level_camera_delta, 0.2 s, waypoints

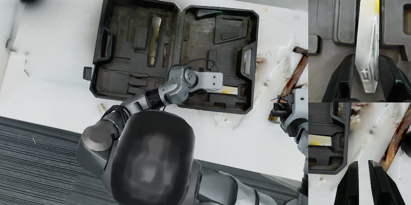R 350 648 57, 2 83 56, 100 1 -5, 11. L 167 771 132, 57 82 -5, -9 1 -100, 29. Camera 797, -1 99 10, 100 1 0

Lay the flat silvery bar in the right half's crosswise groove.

R500501500501500500499 L501509501499498499471
